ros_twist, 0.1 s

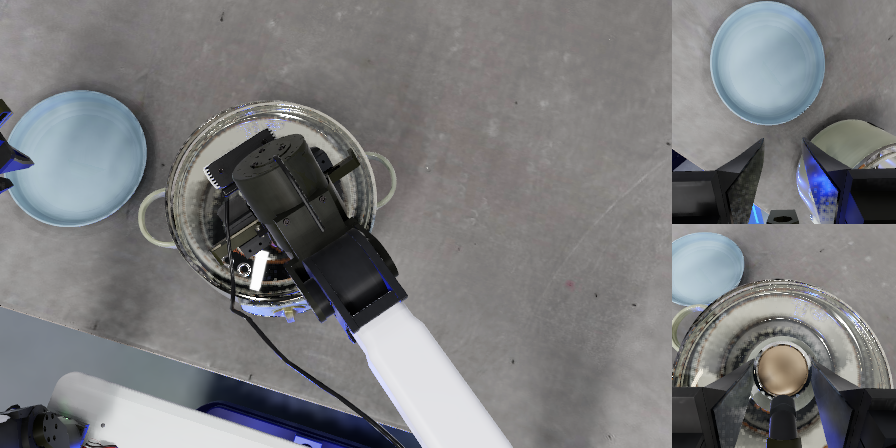R 352 121 185, 37 47 -80, 78 -62 0, 45. L 287 395 177, 28 -17 -94, 78 -53 33, 33. Camera 208 2 799, 20 6 -98, 29 -96 0

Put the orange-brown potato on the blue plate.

right_twist: {linear: {x: 0.004, y: -0.017, z: 0.095}, angular: {x: 0.01, y: 0.00, z: -0.04}}
right_gripper: {position: 0.000}
left_twist: {linear: {x: 0.029, y: -0.117, z: -0.004}, angular: {x: 0.01, y: 0.03, z: -0.07}}
left_gripper: {position: 0.034}
